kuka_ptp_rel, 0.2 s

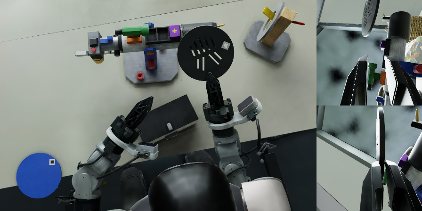R joints 19 -3 18 -36 72 -10 20, 259 -109 217, 85 8 51, 52 -20 -83, 5. L joints 6 25 -2 -30 58 -37 0, 239 26 188, 59 -76 28, 20 -20 -96, 18. Camera 77 42 933, 20 -4 -98, -21 -98 0

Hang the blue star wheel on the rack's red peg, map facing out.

R: PTP_REL {A1 2.40, A2 0.56, A3 -0.37, A4 -3.10, A5 -13.79, A6 -2.74, A7 -4.78}
R: GRIP(0.0)
L: PTP_REL {A1 7.36, A2 3.03, A3 1.61, A4 3.35, A5 -13.57, A6 -3.22, A7 0.79}
L: GRIP(18.1)
